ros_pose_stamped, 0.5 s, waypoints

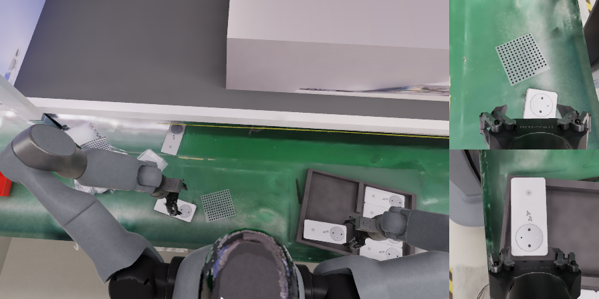R 194 -410 67, 2 21 -98, 100 -10 0, 71. L 277 202 78, -2 -31 -95, -100 9 -1, 93. Camera 15 35 1279, 38 2 -92, 6 -100 1
right_pose: {position: {x: 0.1940, y: -0.4101, z: 0.0667}, orientation: {x: -0.737, y: -0.667, z: -0.077, w: 0.072}}
right_gripper: {position: 0.0708}
left_pose: {position: {x: 0.2774, y: 0.2024, z: 0.0776}, orientation: {x: 0.664, y: -0.731, z: 0.108, w: 0.115}}
left_gripper: {position: 0.0934}

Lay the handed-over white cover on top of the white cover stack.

right_pose: {position: {x: 0.2956, y: -0.2324, z: 0.0785}, orientation: {x: -0.645, y: -0.757, z: -0.071, w: 0.079}}
right_gripper: {position: 0.0555}
left_pose: {position: {x: 0.2741, y: 0.0537, z: 0.0977}, orientation: {x: 0.750, y: -0.642, z: 0.122, w: 0.107}}
left_gripper: {position: 0.0944}
